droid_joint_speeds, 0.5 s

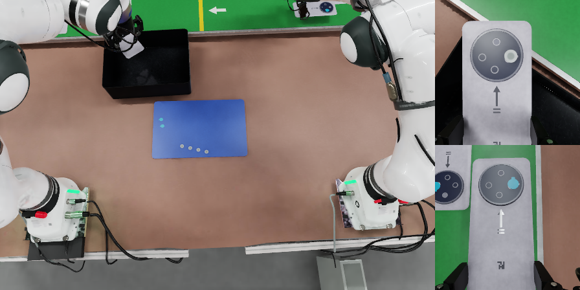R joints 31 47 -18 -79 -6 120 108, 699 -372 97, 2 -33 -94, -100 -6 1, 74. L joints -68 20 41 -123 -7 142 -59, 535 293 129, 12 11 -99, 58 -81 -3, 74. Camera -158 -8 1029, 31 -1 -95, -4 -100 0

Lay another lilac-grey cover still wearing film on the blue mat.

[0.01, 0.00, -0.01, 0.00, 0.01, 0.00, 0.00, 0.33, 0.31, 0.06, -0.10, 0.09, -0.08, 0.02, 0.51, 0.33]
